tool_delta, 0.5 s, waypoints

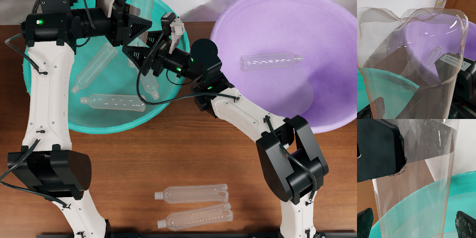R -114 604 443, -90 -10 42, 33 44 83, 78. L -94 546 467, 79 42 44, 55 -17 -82, 49. Camera 900, -2 93 37, 100 2 0

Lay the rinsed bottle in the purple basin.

R499499501500500500429 L500500500500500500458
